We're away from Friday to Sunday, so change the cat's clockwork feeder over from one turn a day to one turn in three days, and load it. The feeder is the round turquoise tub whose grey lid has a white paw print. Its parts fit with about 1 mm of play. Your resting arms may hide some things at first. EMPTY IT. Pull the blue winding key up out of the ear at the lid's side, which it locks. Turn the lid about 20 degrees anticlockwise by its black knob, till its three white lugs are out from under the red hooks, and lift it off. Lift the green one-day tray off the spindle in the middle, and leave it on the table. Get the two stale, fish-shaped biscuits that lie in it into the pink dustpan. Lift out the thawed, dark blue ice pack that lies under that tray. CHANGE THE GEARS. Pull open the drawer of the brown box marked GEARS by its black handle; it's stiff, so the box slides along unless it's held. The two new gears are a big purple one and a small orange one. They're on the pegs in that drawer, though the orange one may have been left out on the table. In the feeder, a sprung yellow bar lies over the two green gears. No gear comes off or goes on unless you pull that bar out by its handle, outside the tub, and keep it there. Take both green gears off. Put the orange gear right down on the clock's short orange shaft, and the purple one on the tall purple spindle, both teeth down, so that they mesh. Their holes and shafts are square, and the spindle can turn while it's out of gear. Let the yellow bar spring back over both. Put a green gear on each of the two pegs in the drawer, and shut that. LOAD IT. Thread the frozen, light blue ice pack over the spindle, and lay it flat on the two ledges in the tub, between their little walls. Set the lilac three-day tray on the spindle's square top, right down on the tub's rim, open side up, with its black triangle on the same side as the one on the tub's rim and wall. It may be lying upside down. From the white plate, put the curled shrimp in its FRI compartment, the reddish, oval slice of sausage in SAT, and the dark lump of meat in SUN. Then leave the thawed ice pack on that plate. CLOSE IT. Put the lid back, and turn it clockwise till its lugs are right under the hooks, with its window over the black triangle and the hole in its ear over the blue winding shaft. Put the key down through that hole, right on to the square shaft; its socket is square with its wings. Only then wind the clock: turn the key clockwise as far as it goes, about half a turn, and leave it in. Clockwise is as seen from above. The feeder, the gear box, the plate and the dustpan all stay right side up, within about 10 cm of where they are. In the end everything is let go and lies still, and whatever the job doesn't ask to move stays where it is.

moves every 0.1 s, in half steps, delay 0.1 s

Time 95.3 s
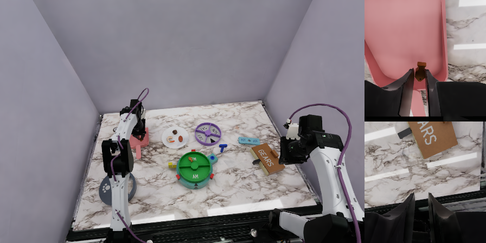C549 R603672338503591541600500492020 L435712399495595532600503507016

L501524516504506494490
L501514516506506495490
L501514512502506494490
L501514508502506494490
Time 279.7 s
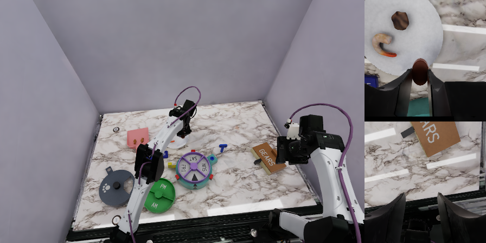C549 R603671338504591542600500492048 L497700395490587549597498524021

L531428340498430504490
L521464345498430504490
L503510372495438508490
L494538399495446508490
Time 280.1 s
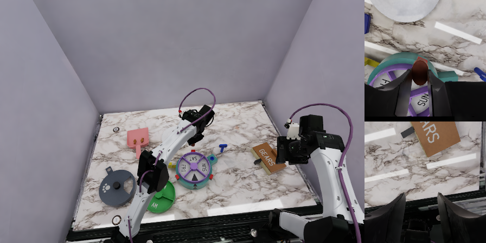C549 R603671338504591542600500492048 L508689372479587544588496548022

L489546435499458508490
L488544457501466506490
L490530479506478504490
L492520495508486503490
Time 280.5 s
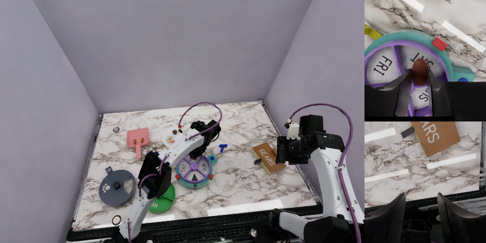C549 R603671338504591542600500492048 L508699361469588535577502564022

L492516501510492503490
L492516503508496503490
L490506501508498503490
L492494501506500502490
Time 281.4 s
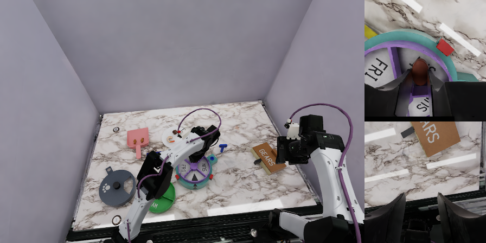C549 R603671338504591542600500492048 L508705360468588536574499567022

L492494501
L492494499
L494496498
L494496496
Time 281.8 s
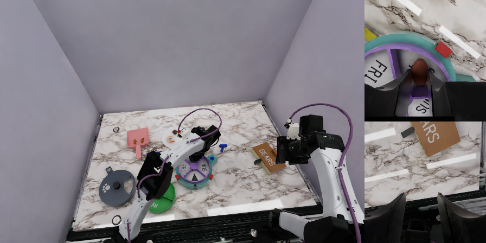C549 R603671338504591542600500492048 L508704361467587538574499567022

L496496496
L496496496
L496498496
L496500496
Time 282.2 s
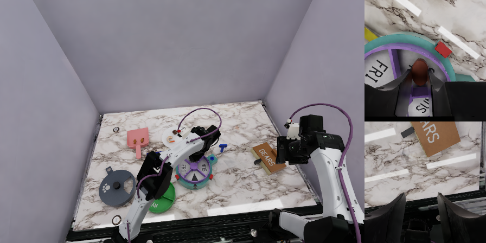C549 R603671338504591542600500492048 L508704361467587538574498567022

L498502496
hold
hold
hold
hold
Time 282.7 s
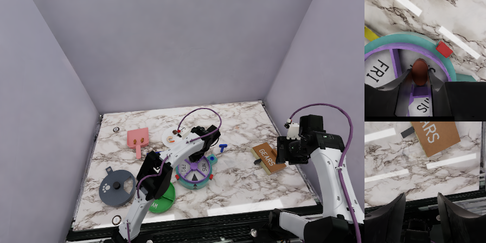C549 R603671338504591542600500492048 L507704361467587538574499567022

hold
L502502500500500500514
L502502500500500500510
L502502500500500500510
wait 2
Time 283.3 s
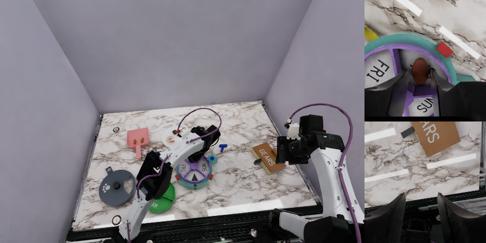C549 R603671338504591542600500492048 L507704361467587538574499567032

hold
L502480500
L500460500
L499440506500502500500
L497434512500506500500
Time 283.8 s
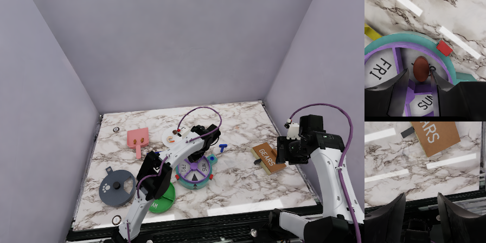C549 R603671338504591542600500492048 L507700361467587538574499567032

L479442540500524504500
L458456569499542510500
L439474607503568514500
L426480644509584513500
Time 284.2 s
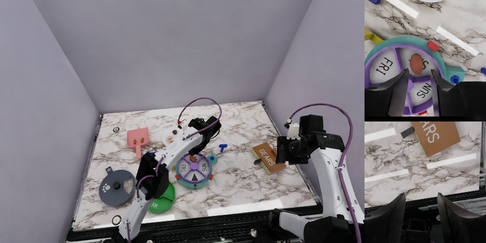C549 R603671338504591542600500492048 L506691365471586542581498559032

L430490665515600509500
L442494668518612505500
L457504673522622502500
L467514676526626498500
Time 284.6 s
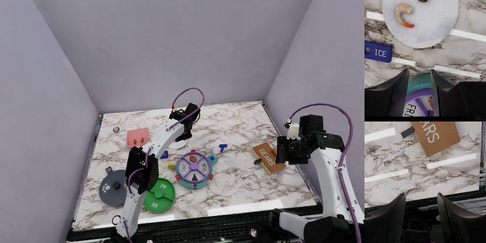C549 R603671338504591542600500492048 L492691385484584551597503526032

L476540665524616496500
L481572651522604496500
L501586612516580495500
L514582573514562495500
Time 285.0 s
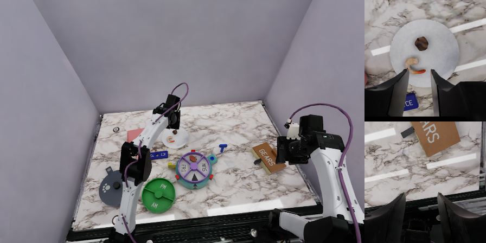C549 R603671338504591542600500492048 L482696406509581558598501482032

L524544546515542493500
L527514536517530493500
L521510532513520493500
L516514525509514493500
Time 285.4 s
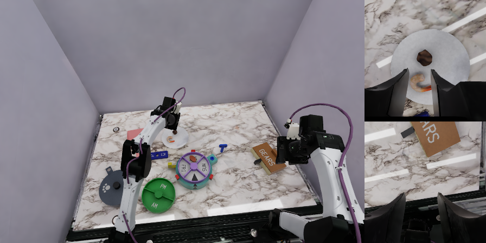C549 R603671338504591542600500492048 L482703411519580557594502467032

L514516521506512495500
L514516521506512495500
L510516519506510495500
L507512517504506496500
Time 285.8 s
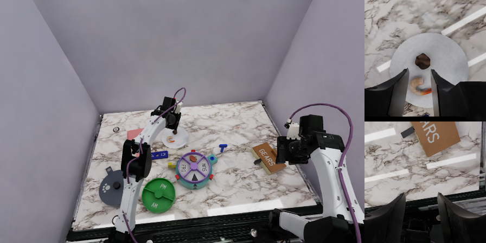C549 R603671338504591542600500492048 L484703412522578558593501463032

L503504510
L502500504
L498496504
L498494502
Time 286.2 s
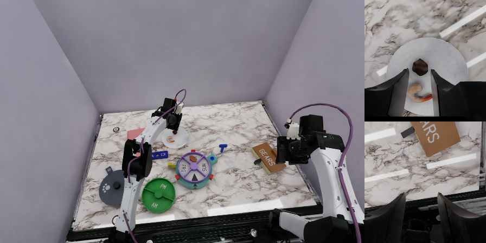C549 R603671338504591542600500492048 L485705413525577558592500460032

L496496500
L496496500
L498496500
L496496500
L496496500
L496496500
L498496500
L492498499500478500515
L486500499500456500514
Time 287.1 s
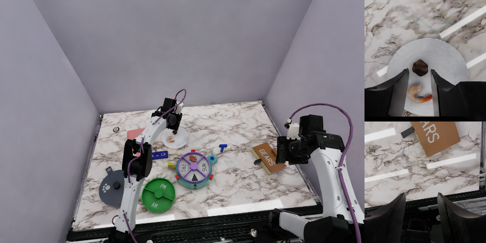C549 R603671338504591542600500492048 L485705413525577558592500460033

L486504499500444498511
L488506497500438498500
L499514494500450498500
L509520493502462498500
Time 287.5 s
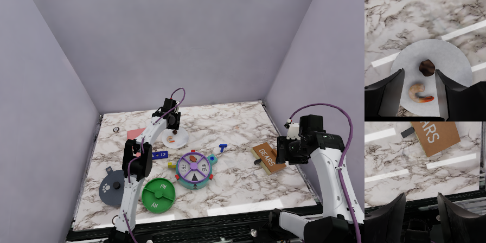C549 R603671338504591542600500492048 L482706414512577562598500481046

L511530493502476500500
L507538493500484500500
L504538494500490502500
L506538497502492500500
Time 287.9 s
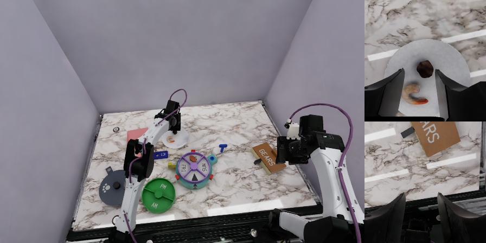C549 R603671338504591542600500492048 L482708414505577563600500492046

L506544495500494502500
L507550493
L509538493
L508532495
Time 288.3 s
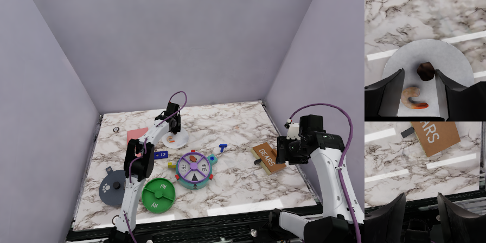C549 R603671338504591542600500492048 L482711414505577564600499493046

L509528493
L509528493
L507528491
L507528491
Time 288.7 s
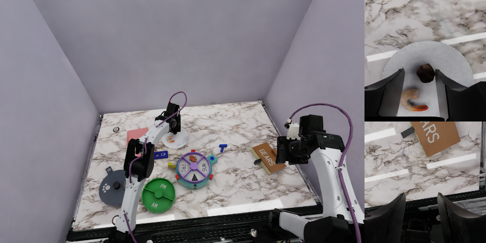C549 R603671338504591542600500492048 L482712414505576565600499494046

L507526489
L507518493
L504508496
hold
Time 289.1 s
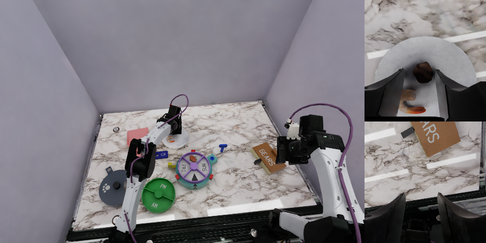C549 R603671338504591542600500492048 L483716413503578563600500495046

L498494504
L496494502
L496494502
L498494502
L498496500
L498496502
L498496502
L498496500
L498496500
L498496500500500500460
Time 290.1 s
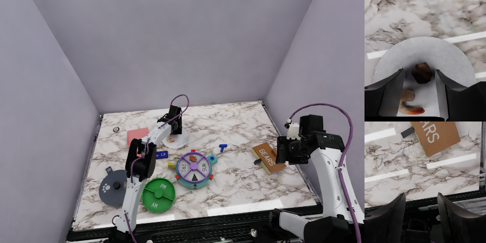C549 R603671338504591542600500492048 L483716413503577563600501495046

L500496500500502500460
L500496500500502500465
L500496500500502500484
L500496500500500500484
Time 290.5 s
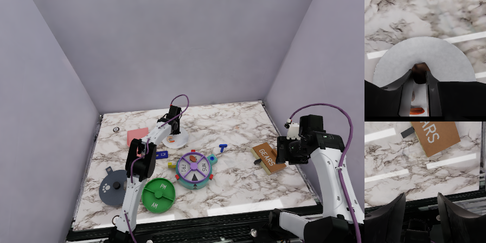C549 R603671338504591542600500492048 L483716413503577563600501495016

L502496500500500500484
L502496500
L500496500
L500496500
L500496500
hold
L500496500
L500496502
L500496502
L500496502
L500496502
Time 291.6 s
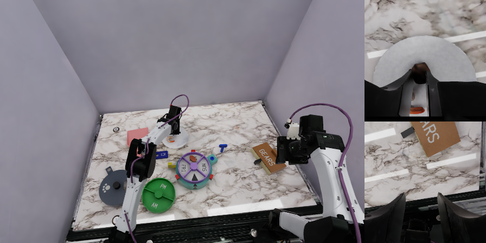C549 R603671338504591542600500492048 L483716413503578563600501495016

L500496502
L500496502
L500496502
L502472500
L504448498500502498490
L516414475500510498490
L528390452502518500490
L552380406500532500490
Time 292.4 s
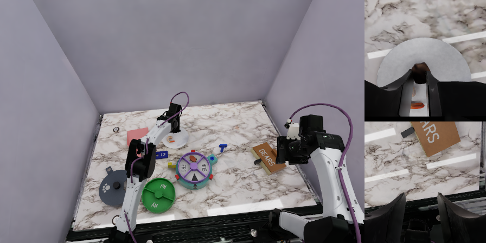C549 R603671338504591542600500492048 L483710413503577563600501495016

L579374372500548500490
L604400342500560500490
L615428331498568500490
L611466329496568502490
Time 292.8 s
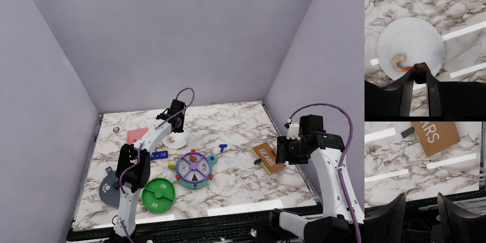C549 R603671338504591542600500492048 L493691396514576563597501477016

L608486338498568502490
L601502348500564502490
L599510354502562500490
L591520371502554496490
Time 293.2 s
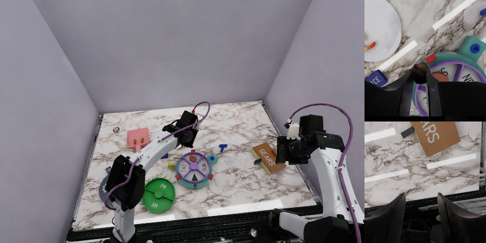C549 R603671338504591542600500492048 L508688371531578554586501449016

L582532386502548496490
L565544413504538494490
L554554430504530496490
L536552459504522494490
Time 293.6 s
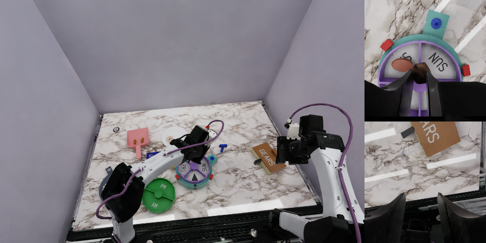C549 R603671338504591542600500492048 L518693353541579545573501432016

L526544480504514494490
L518540496505510492490
L514544499504508494490
L512542495502508496490
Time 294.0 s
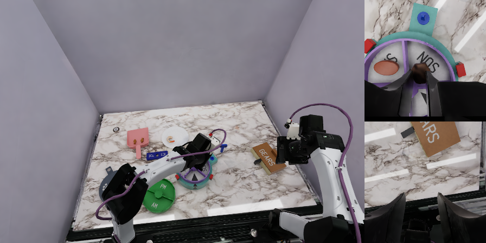C549 R603671338504591542600500492048 L521699350544578545570501429016

L509536493500508498490
L509530493498508500490
L507530491498508500490
L505532488496508502490
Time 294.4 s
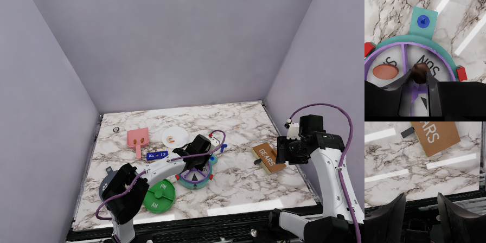C549 R603671338504591542600500492048 L522699351545576546570502429016

L505532488496508502490
L503530488496506502490
L503522490498504502490
L502510494
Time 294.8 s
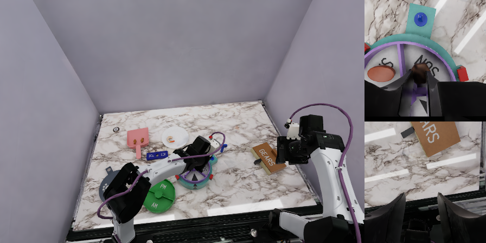C549 R603671338504591542600500492048 L522703350546577544569501427016

L504500498
hold
hold
hold
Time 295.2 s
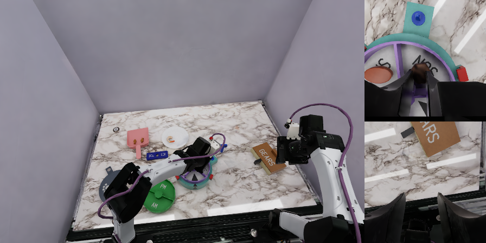C549 R603671338504591542600500492048 L522703350546577544568501427016

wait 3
L498500500500500500520
L498500500500500500520
L498500500500500500519
L496502500
L496502502
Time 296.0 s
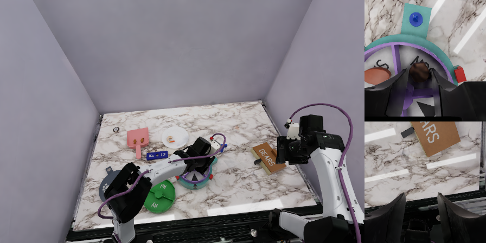C549 R603671338504591542600500492048 L523703349547577544567500426035

L496500502
L496500502
L496478500
L496456500
L489436507498498502500
L483416515498496502500
L458410551500490502500
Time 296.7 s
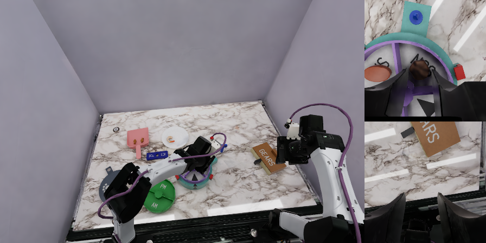C549 R603671338504591542600500492048 L523701349546578542567500426035

L431412579498482502500
L399430606496474504500
L386452617492470505500
L384486615487470509500
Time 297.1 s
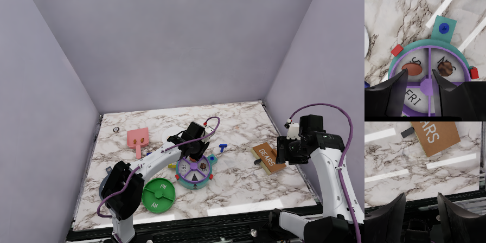C549 R603671338504591542600500492048 L514689362541578548575502434035

L386512611481472510500
L382526615479470510500
L377528622479468508500
L384540613484470505500
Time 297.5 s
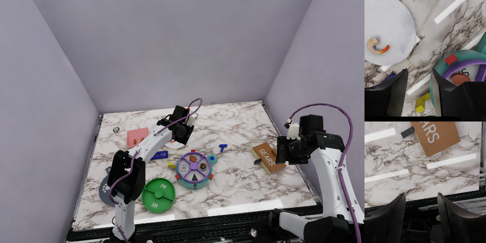C549 R603671338504591542600500492048 L496691383528582549585502448035

L395552600484474505500
L429562558486484503500
L459560533490492501500
L483534507494498499500
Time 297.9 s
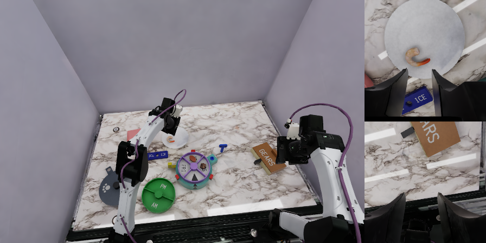C549 R603671338504591542600500492048 L480701399518586547592502461035

L496508502
L499496506
L499496506
L502496504
L502496504
L502496504
L502496504
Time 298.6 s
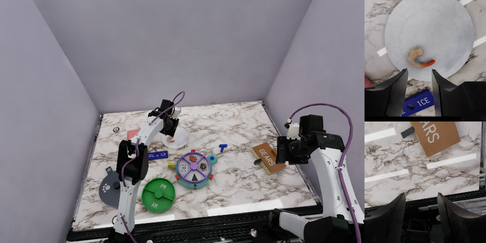C549 R603671338504591542600500492048 L479704399518587546592501462035

L502496502
L502496502
L500496502
L500496504
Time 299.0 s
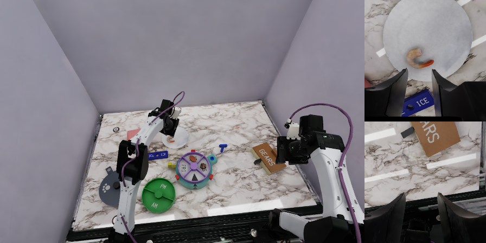C549 R603671338504591542600500492048 L479704399519587545592500461035

L500496502
L500496502
L500512504502500500531
L498526506502500500531
L498536506502500500523
L496548498
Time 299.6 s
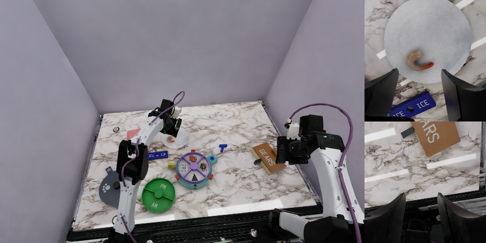C549 R603671338504591542600500492048 L480704400519586547592501461065

L494552496
L494550496
L494548496
L495546494
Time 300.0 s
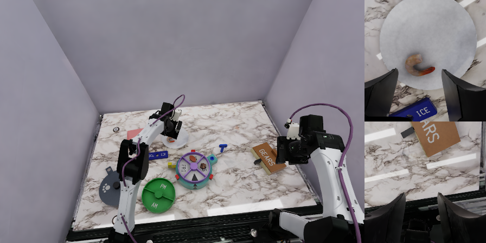C549 R603671338504591542600500492048 L480710400520586547592501461065

L495536494
L495526494
L495518494
L495516494
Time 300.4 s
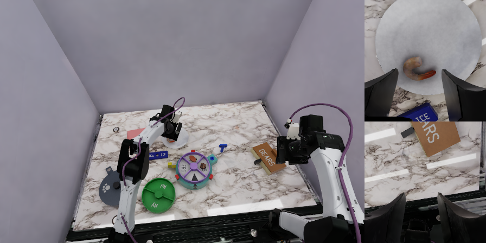C549 R603671338504591542600500492048 L480713400520586548592501461065

L493518491
L493516489494500501500
L493516489494500501500
L495510494
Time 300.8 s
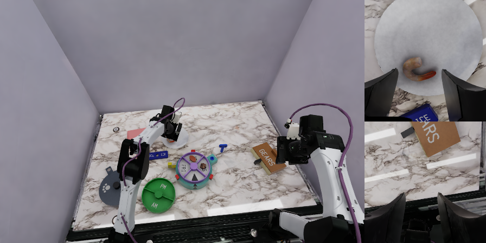C549 R603671338504591542600500492048 L480714400520586547592501461065

L495508494
L497506494
L497504494
L499502494
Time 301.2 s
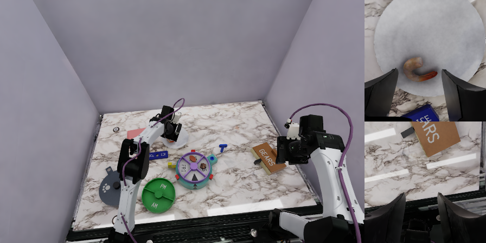C549 R603671338504591542600500492048 L479714400519586547592501461065

L500502496
hold
hold
hold
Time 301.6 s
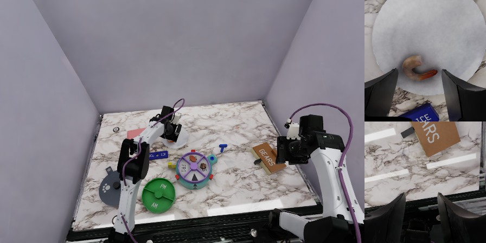C549 R603671338504591542600500492048 L479715399519587545592500461065

L502496502
L502494504
L502494504
L502494504
L502494504502500500460
L502494504502500500460
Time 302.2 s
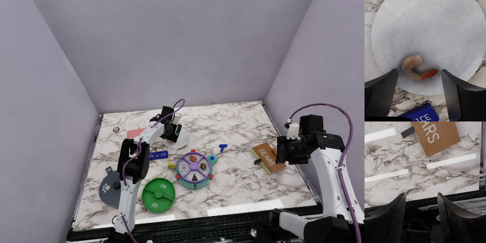C549 R603671338504591542600500492048 L479715399519587545592500461061

L502494504502500500460
L502494504502500500460
L502494504502500500460
L502496504502500500460
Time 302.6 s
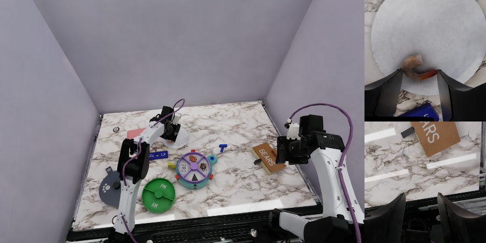C549 R603671338504591542600500492048 L479715399519587545592500461051

L500496502
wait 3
L500474498
L500450496500502500490
L510414475500516500490
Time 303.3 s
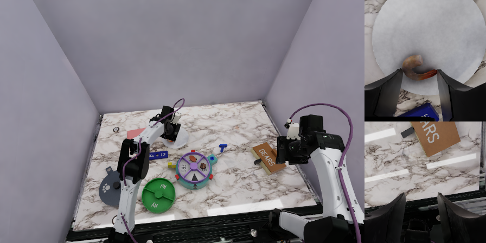C549 R603671338504591542600500492048 L479714399519587545592500461051

L518382455502530500490
L536366407502558500490
L549346374504580498490
L570362341504600496490
